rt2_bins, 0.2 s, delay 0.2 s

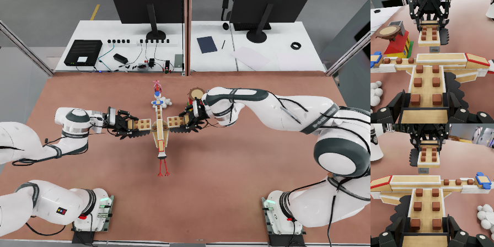R 427 32 221, -5 83 -56, 99 13 11, 71. L 394 291 233, 16 -81 -57, -99 -11 -12, 71. Camera 1 -1 1046, 44 1 -90, 1 -100 -1

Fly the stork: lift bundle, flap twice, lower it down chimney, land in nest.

0 128 128 127 127 128 128 166 128 128 128 127 127 128 166
